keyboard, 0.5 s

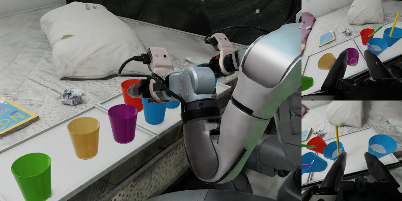R 153 395 909, -59 49 64, 79 20 57, 40. L -25 353 699, -52 43 74, 85 23 47, 41. Camera 513, 0 48 88, 100 0 0

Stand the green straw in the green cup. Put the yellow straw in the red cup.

R> a38 r28 w7 k6 q6 j2 x1 L> d25 r4 w62 k5 e11 j6 x1
